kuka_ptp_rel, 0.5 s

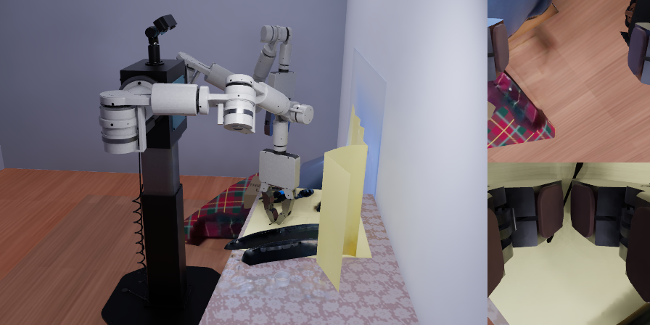R joints -1 95 148 55 -71 63 -6, 473 -81 7, 0 0 -100, 86 -52 0, 20. L joints -149 -74 113 -106 -69 148 -23, 443 432 218, -8 -4 -100, -64 -77 8, 102. Camera 523 -1774 866, -10 93 -34, 99 11 0

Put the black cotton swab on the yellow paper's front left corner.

R: PTP_REL {A1 2.16, A2 0.76, A3 -2.87, A4 3.70, A5 2.11, A6 -2.40, A7 -1.50}
R: GRIP(21.6)
